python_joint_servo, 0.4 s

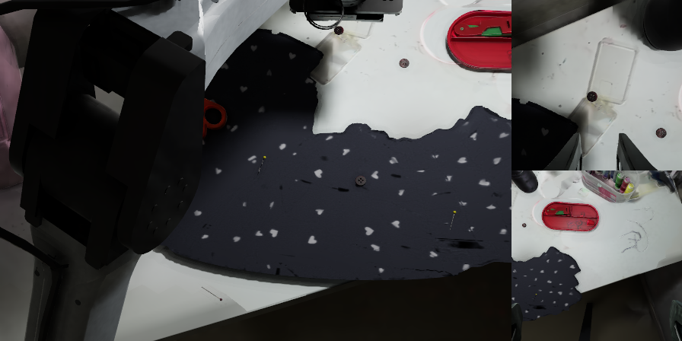R joints -12 77 99 -84 -6 -12, 279 -271 312, 47 1 -88, 3 -100 0, 98. L joints -32 129 110 -56 -9 -28, 438 -17 80, 31 -1 -95, -6 -100 -1, 25. Camera -1 3 708, 38 10 -92, 3 -100 -9
right.servo_j([-0.210, 1.352, 1.721, -1.458, -0.113, -0.217])
right.gripper.move(0.098)
left.servo_j([-0.563, 2.245, 1.924, -0.975, -0.161, -0.485])
left.gripper.move(0.025)

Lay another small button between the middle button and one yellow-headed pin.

left.servo_j([-0.558, 2.267, 1.831, -0.800, -0.215, -0.515])
left.gripper.move(0.026)
